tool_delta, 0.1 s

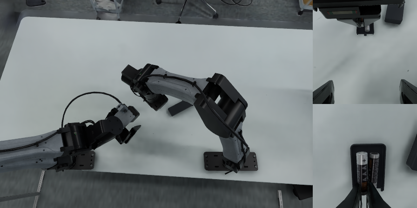R -3 787 284, 13 99 8, 68 -3 -74, 9. L -95 732 191, 53 69 50, 68 1 -73, 70. Camera 817, 0 94 33, 100 0 0

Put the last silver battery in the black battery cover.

R500497498501500501495 L500500500500500500500
